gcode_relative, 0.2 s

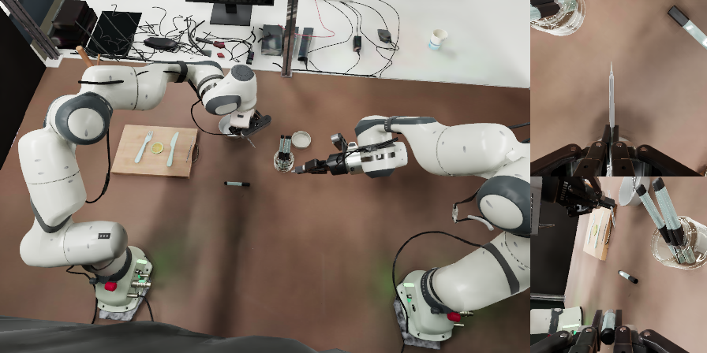R 363 -69 167, -1 89 -45, 23 -43 -87, 15. L 532 154 117, 3 3 -100, -65 76 0, 3. Camera -146 23 1168, 43 3 -90, 8 -100 1

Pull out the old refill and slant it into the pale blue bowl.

T1 G91 G1 X0.0 Y0.0 Z0.0 A0.0 B0.0 C0.0 S0.2
T2 G91 G1 X24.5 Y13.8 Z1.0 A2.4 B-2.9 C-6.7 S0.0
